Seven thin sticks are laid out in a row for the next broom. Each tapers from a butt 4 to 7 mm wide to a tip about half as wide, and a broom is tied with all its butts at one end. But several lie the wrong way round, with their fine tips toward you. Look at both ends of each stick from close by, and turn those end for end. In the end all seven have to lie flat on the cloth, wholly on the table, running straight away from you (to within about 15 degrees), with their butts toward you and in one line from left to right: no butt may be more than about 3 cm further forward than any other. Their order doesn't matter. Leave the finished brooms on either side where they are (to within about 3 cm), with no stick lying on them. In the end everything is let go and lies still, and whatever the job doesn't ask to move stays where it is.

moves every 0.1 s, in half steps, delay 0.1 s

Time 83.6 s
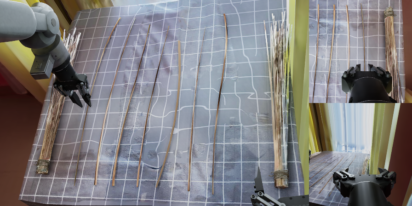C554 R519673329498524597600500502102e519623171 L393713402499599490400500509026e388568350

L500510502
L500512502
L500512502
L502512502
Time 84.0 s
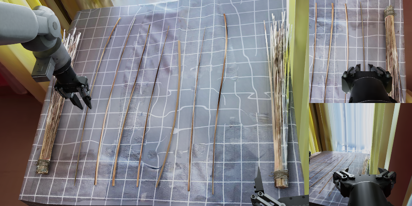C554 R519673329498524597600500502102e519623171 L393716401499599490400500509026e388570351

L502512502
L502514502
L500500500
L500500500
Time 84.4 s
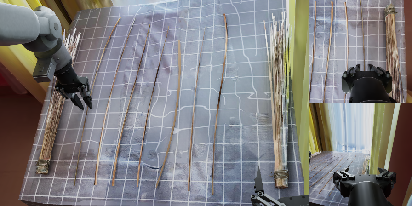C554 R519673329498524597600500502102e519623171 L393716402499599490400500509026e388571351

hold
hold
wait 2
L500504498500500500491
L498506498498498500491
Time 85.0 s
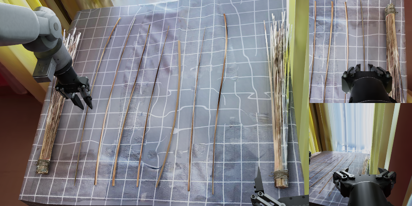C554 R519673329498524597600500502102e519623171 L393717402499600490400500509025e388571351

L498506498498498500486
L494508499500500502490
L495508497500500502484
L493508495500500502489
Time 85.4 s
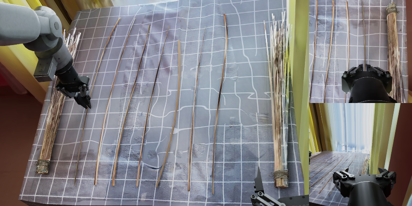C554 R519673329498524597600500502102e519623171 L394717403500600490400501508008e388572351

L493506493
L493506493
L493494493
L493484493
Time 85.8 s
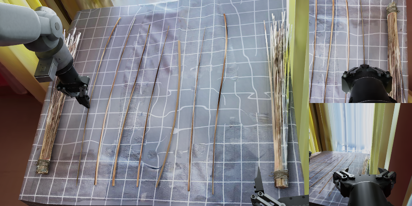C554 R519673329498524597600500502102e519623171 L394717403500600490400500508002e388571351

L499458490
L505438491
L513430480
L515434467
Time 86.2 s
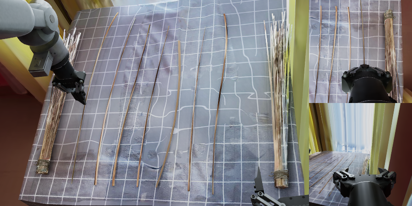C554 R519673329498524597600500502102e519623171 L394709401499600491400500508002e388564349

L511460476
L505486489
L499500494
hold
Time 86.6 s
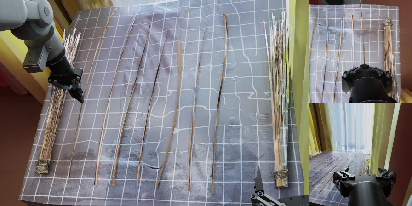C554 R519673329498524597600500502102e519623171 L396702398499600490400500508002e388557347

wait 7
L504494530506488501498
L509486559512478500498
L507486560512482500498
L503488560512480500498
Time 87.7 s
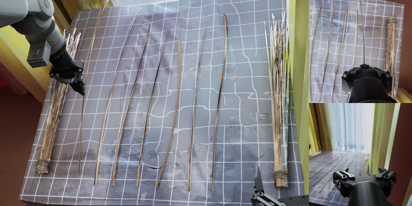C554 R519673329498524597600500502102e519623171 L397700404500600495400500498002e389557347

L505488566512474500498e488518504
L504488558512480500498e480518503
L504494530500448500498
L501502504488412502498
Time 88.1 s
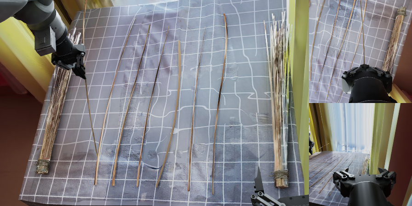C554 R519673329498524597600500502102e519623171 L398697414500600502402500479002e388559348

L499502504488396504498e487540510
L497500507493392505498e471540506
L501500504500396502498
L501500506506398501498
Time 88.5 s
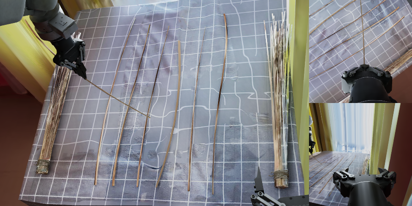C554 R519673329498524597600500502102e519623171 L398698415499600495442495419002e386565349

L498502498508398501498
L497502496508400499498
L502500498508400497498e442510488
L500500498506400497498e437516487
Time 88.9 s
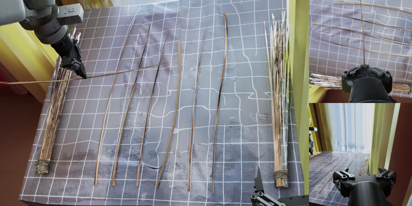C554 R519673329498524597600500502102e519623171 L398698415500600501514501401002e381565348

L506502497507400493498
L503506495507400493498
L495502495507400491498
L488498502511392492498e521458493
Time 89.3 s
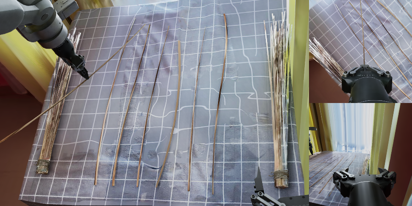C554 R519673329498524597600500502102e519623171 L400698415504600507574502433002e375564346

L486502528512410498498e522484501
L491506550513432504498
L499504547509466505498
L502510552509478505498
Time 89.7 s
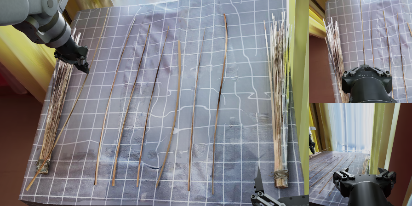C554 R519673329498524597600500502102e519623171 L400698421500599515597504476002e380562347

L502516566511472506498
L507514551511482505498
L502526542506494501498e491554509
L497540535e485570510
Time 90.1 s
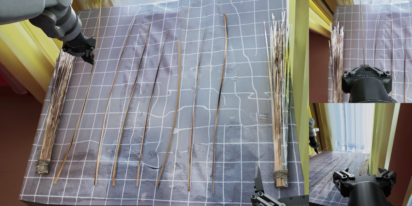C554 R519673329498524597600500502102e519623171 L402701431495598521599508490002e386568350

L498542527
L497530519
L500528512
L498532502e488536502
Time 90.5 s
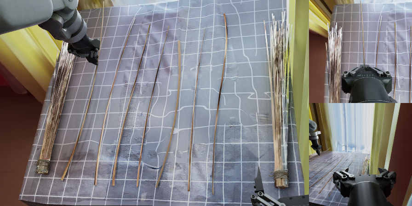C554 R519673329498524597600500502102e519623171 L401708435495598521599507491002e385578351

L498526502e484534500
L496520503
L494516503
L494516501
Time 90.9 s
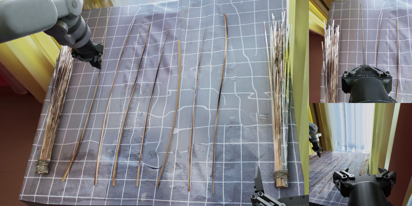C554 R519673329498524597600500502102e519623171 L402713435495598521599507491002e384584352

L498516500
L500518502
L498512502500500500524e492518499
L498504502500500500524e488514498
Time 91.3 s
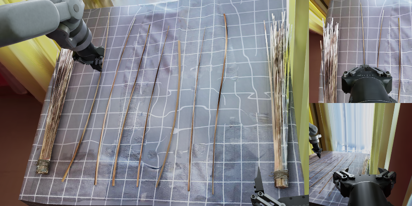C554 R519673329498524597600500502102e519623171 L402716435495598521599507491004e384586352

L494500503500498500519
L494500503500498500506
L494502501
L496502501
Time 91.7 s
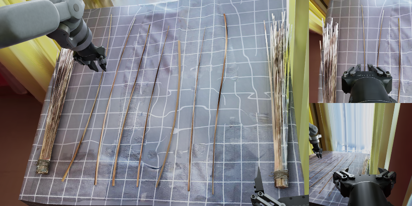C554 R519673329498524597600500502102e519623171 L401716435495598521599507491025e383587352

hold
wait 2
L500486500
L500472500
L524464486
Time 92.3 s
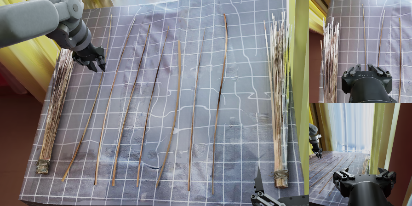C554 R519673329498524597600500502102e519623171 L401715435495598520599507492025e383586351

L548466471498502498500e483472494
L557476459493504497500e481482495
L555478462493502497500
L559478461496502499500
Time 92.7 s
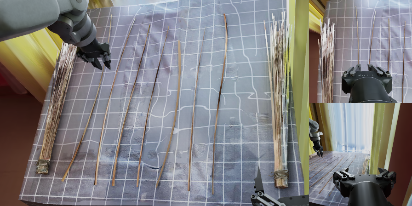C554 R519673329498524597600500502102e519623171 L409709430495598518599506491025e381580351

L560480465496502499500
L561482461495504497500e488498498
L557482463495502497500e481506497
L557488461495502497500
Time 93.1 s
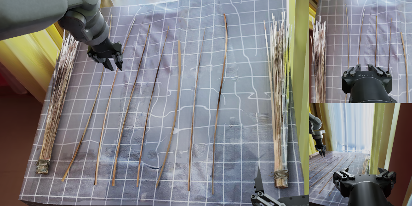C554 R519673329498524597600500502102e519623171 L420704423497599516599505489025e382578351

L559490459495502497500
L561486459496502499500
L558482465496502499500e492514499
L559482463496502499500e488524500
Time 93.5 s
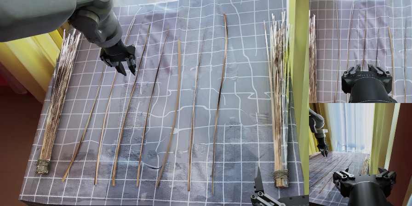C554 R519673329498524597600500502102e519623171 L432702415498599513599503488025e382577351

L557488459495502495500
L555488462495502497500
L531492477
L528488484e490526499
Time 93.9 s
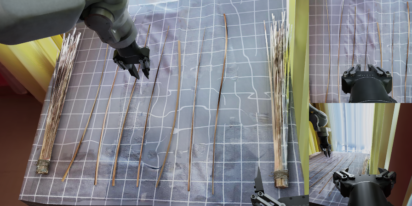C554 R519673329498524597600500502102e519623171 L442699409500600510599501487025e381580351

L522488485498500498500e484532498
L529490480
L520492485
L515494490e494522499
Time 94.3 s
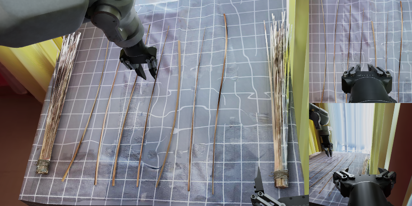C554 R519673329498524597600500502102e519623171 L446698406501600509599500487025e380584351

L515492492498502500500e492530499
L515494490
L509494493
L511494494
